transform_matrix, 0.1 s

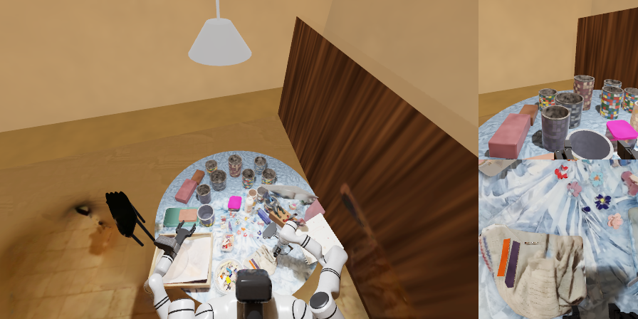R 310 -197 95, 0 0 -100, 71 -71 0, 42. L 426 313 245, 92 -29 -28, -30 -95 2, 62. Camera -46 60 1306, 67 -3 -74, -3 -100 1
right matrix: 0.706 0.708 0.001 0.310 0.708 -0.706 0.001 -0.197 0.001 0.000 -1.000 0.095; gripper: 0.042
left matrix: 0.272 -0.296 0.916 0.426 -0.062 -0.955 -0.290 0.313 0.960 0.022 -0.278 0.245; gripper: 0.062

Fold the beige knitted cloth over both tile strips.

right matrix: 0.703 0.711 0.001 0.318 0.711 -0.703 0.003 -0.188 0.003 -0.001 -1.000 0.074
